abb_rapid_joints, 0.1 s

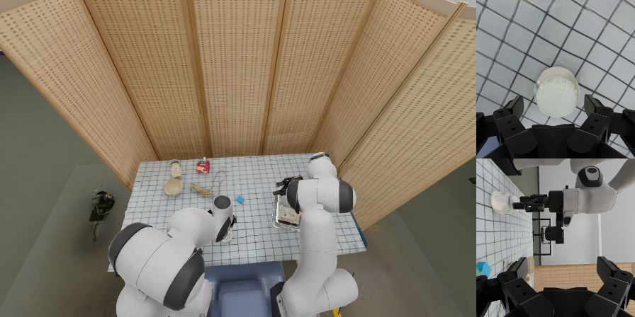R joints 11 39 -36 -111 71 55 68, 470 -179 223, -26 97 0, 0 0 100, 85. L joints -5 -8 -24 -167 -8 159 -101, 298 97 84, -1 1 -100, 56 -83 -2, 76. Camera -69 43 1153, 63 -2 -78, -1 -100 1
T_ROB_R: MoveAbsJ [11.1,39.3,-36.1,-110.8,71.4,54.9,68.2], vmax, fine, tool0;
T_ROB_R: g_MoveTo 85.0;
T_ROB_L: MoveAbsJ [-5.4,-7.9,-23.9,-167.2,-8.3,158.7,-100.6], vmax, fine, tool0;
T_ROB_L: g_MoveTo 75.9;

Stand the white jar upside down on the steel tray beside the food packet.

T_ROB_R: g_MoveTo 84.7;
T_ROB_L: MoveAbsJ [-4.7,-6.1,-23.7,-166.8,-7.5,160.8,-100.8], vmax, fine, tool0;
T_ROB_L: g_MoveTo 75.6;
